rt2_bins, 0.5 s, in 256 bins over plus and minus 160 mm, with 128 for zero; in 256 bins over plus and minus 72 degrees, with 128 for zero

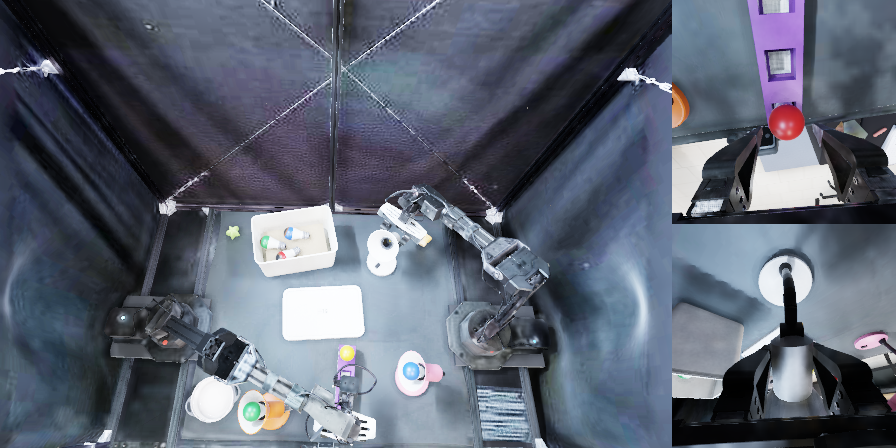R 246 -176 152, -30 25 -92, -65 -76 0, 36. L -261 -44 79, -2 -2 -100, -9 -100 2, 60. Camera -219 6 1230, 44 -1 -90, 2 -100 3

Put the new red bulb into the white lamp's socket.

0 128 128 128 128 128 128 255 127 128 128 128 128 128 9
